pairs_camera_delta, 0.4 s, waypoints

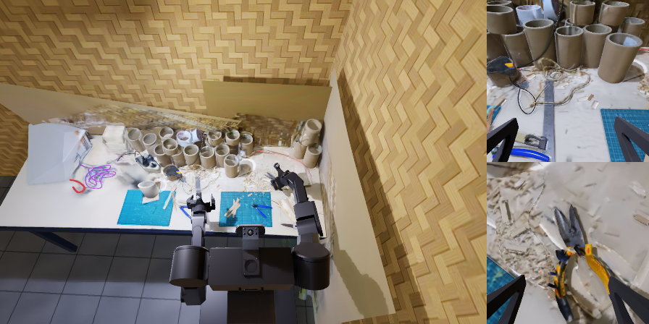R 209 113 1584, -29 13 95, 83 -47 31, 89. L -223 187 1417, -4 -57 82, 100 -3 3, 99. Camera 1435, -1 -56 -83

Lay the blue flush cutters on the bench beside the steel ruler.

R: position x=+23 y=+0 z=-4 rotation rx=-0.8 ry=+0.0 rz=-1.8 grip=+10 | L: position x=+0 y=+0 z=+0 rotation rx=+0.0 ry=+0.0 rz=-0.1
